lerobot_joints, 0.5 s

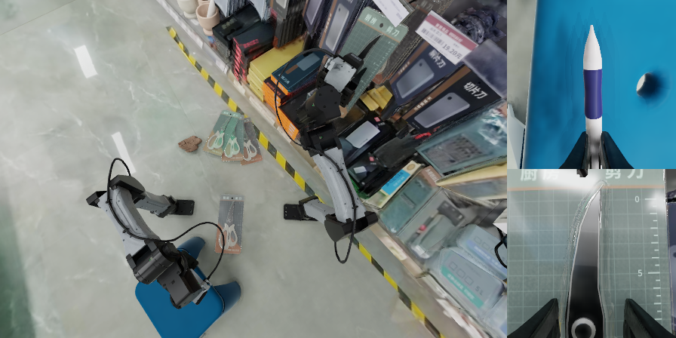R joints 23 68 82 6 65 -19, 323 -337 521, 72 -68 14, -69 -73 2, 43. L joints -134 89 96 -85 18 -15, -247 133 239, -36 9 -93, -79 50 35, 9. Camera -108 -102 957, 31 4 -95, 5 -100 -3
{"right_j1.pos": 23.1, "right_j2.pos": 68.4, "right_j3.pos": 81.6, "right_j4.pos": 6.4, "right_j5.pos": 65.1, "right_j6.pos": -19.0, "right_grip.pos": 43, "left_j1.pos": -134.4, "left_j2.pos": 89.2, "left_j3.pos": 96.3, "left_j4.pos": -85.5, "left_j5.pos": 18.3, "left_j6.pos": -15.1, "left_grip.pos": 9}

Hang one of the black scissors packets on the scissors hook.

{"right_j1.pos": 21.9, "right_j2.pos": 69.1, "right_j3.pos": 81.0, "right_j4.pos": 11.4, "right_j5.pos": 59.8, "right_j6.pos": -21.0, "right_grip.pos": 0, "left_j1.pos": -135.0, "left_j2.pos": 87.1, "left_j3.pos": 89.0, "left_j4.pos": -77.6, "left_j5.pos": 18.5, "left_j6.pos": -15.9, "left_grip.pos": 0}
